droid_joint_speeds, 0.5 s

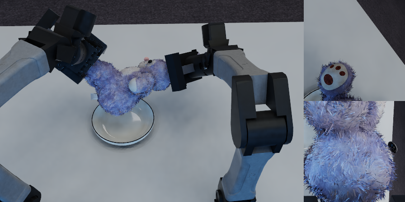R joints 6 87 61 -23 -40 -101, 398 -128 144, 42 70 -58, 65 22 73, 24. L joints -31 76 75 -46 -26 -74, 327 91 232, 75 5 -65, 54 -62 57, 67. Camera -416 -58 913, 67 0 -74, 0 -100 0

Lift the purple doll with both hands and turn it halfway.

[0.00, 0.00, 0.00, 0.00, 0.00, 0.00, 1.00, -0.20, 0.06, -0.02, 0.00, -0.36, -0.11, 0.09]
